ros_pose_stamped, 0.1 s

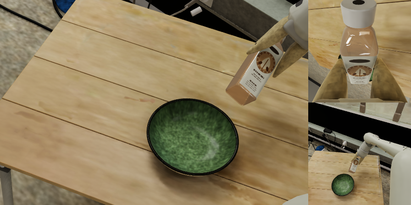R 605 -17 150, -18 47 -87, -26 -87 -42, 68. Camera -151 168 853, 63 3 -78, 19 -98 11
pose: {position: {x: 0.6051, y: -0.0172, z: 0.1500}, orientation: {x: -0.960, y: 0.105, z: 0.119, w: 0.231}}
gripper: {position: 0.0684}

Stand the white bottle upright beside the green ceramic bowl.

pose: {position: {x: 0.5875, y: 0.0104, z: 0.1819}, orientation: {x: -0.960, y: 0.031, z: 0.088, w: 0.263}}
gripper: {position: 0.0282}
